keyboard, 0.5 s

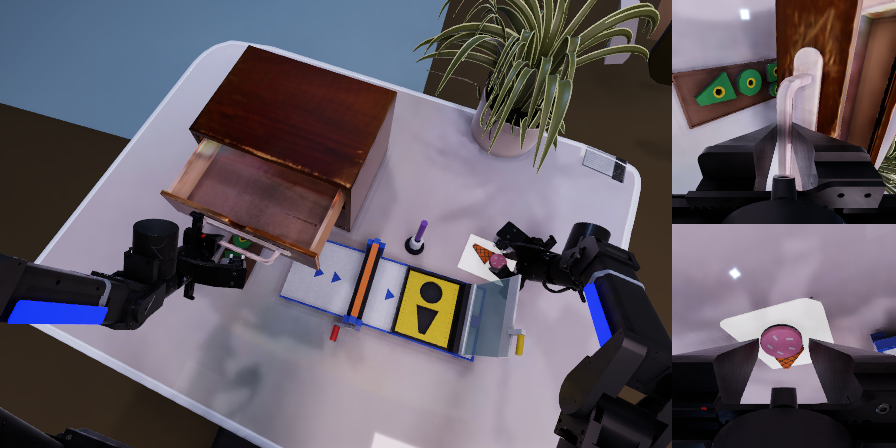R 349 785 233, -34 87 36, -74 -1 -67, 48. L -241 653 242, 27 70 66, 28 -71 64, 13. Camera 803, -2 92 39, 100 2 0

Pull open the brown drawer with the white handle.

R> x1 L> a5 r1 s13 i1 x13
